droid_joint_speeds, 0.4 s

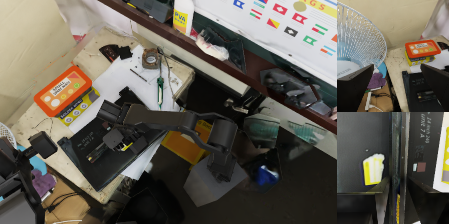R joints 34 100 61 -31 -2 -65, 311 -18 45, 27 23 -94, 95 12 30, 26. L joints 0 69 74 -45 -1 0, 349 233 291, 78 2 -63, 1 -100 -1, 86. Camera -19 8 1000, 29 -21 -93, -59 -81 0

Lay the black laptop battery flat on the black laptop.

[0.01, 0.00, -0.01, 0.01, 0.01, 0.01, 0.52, 0.00, 0.00, 0.00, 0.00, 0.00, 0.00, 0.00]
